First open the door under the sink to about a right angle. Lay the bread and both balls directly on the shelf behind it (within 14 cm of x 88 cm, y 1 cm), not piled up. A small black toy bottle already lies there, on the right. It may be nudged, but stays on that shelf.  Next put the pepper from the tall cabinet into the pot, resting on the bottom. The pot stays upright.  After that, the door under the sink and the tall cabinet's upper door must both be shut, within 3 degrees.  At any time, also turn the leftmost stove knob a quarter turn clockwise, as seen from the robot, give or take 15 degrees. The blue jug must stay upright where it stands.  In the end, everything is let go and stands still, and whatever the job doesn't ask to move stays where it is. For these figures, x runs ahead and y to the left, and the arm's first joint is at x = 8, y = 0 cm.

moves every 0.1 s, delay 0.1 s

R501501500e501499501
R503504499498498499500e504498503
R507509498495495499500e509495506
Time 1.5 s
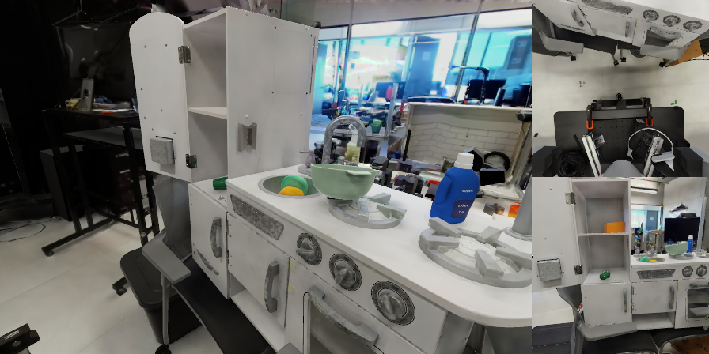C519 R455480306496600499579503439079e385416213

R512516496491491498500e516491511
R517524496487487498500e524488516
R521531496484483498500e531485522
R525536496480479498500e537483528
R529539497478476498500e541482535
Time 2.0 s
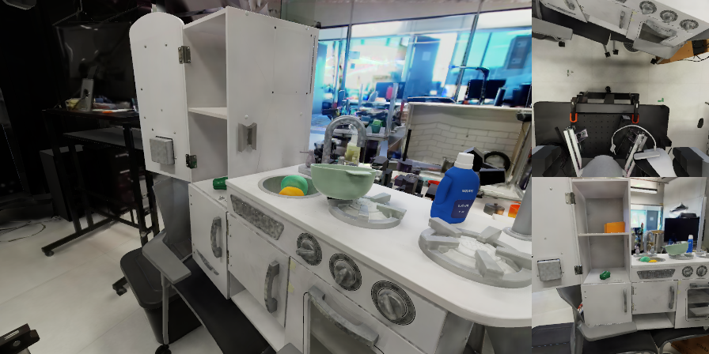C519 R460486304500599486586493449079e389414217

R533542497475473497500e544483542
R536544498472470498500e546484549
R539546499470467498500e547487556
R541548501467464499500e546490563
R544548502464461499500e545495570
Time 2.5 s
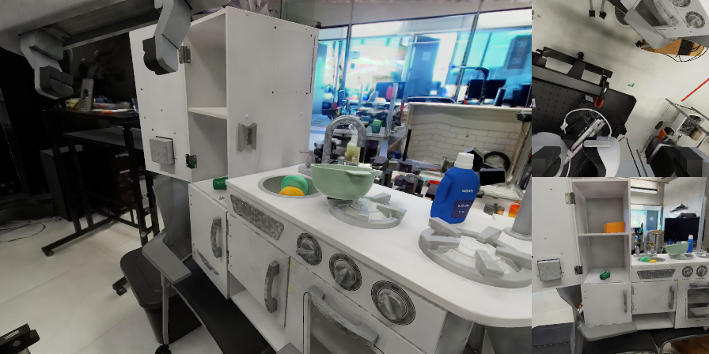C519 R472500300515589457597478487079e403409230

R545548504461459499500e541500576
R547548507459458500500e537505582
R547547511456457500500e532512586
R547546515454456501500e527518588
R546545520451455501500e522525590
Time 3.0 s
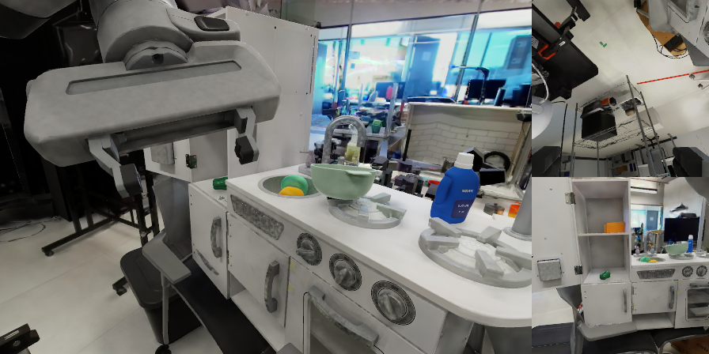C519 R488516299547560435586484548079e415409254

R544543524449455501500e514532590
R542540529447455500500e505538590
R539539534446456499500e498544587
R535539538445457498500e491549584
R530539541444458496500e485554579
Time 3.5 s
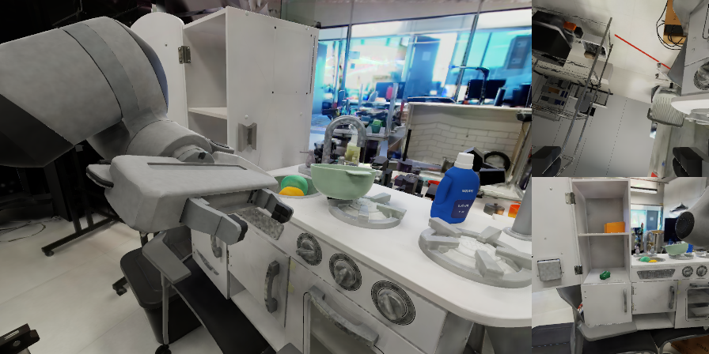C519 R502530307583521448545529584079e419419282

R525539544443459495500e480558574
R520539545444460493500e475561568
R515539545445462492500e471563561
R511539544446464491500e469564554
R506539542448466489500e467564547
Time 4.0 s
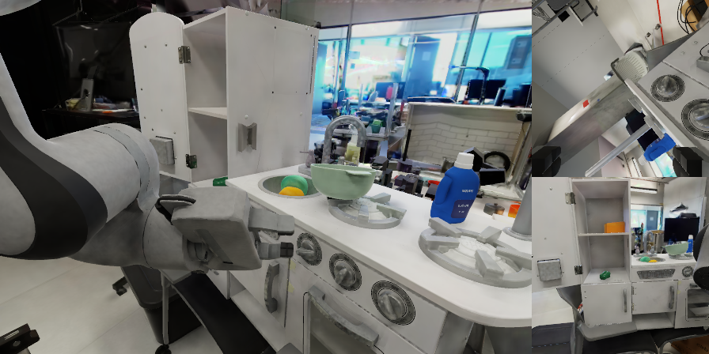C519 R509543322600494494508580559079e413436305

R503538539451467489500e466563540
R500537535454469488500e466561534
R498535531457472488500e467559527
R497532526461474488500e469555522
R496529522465477489500e471550517
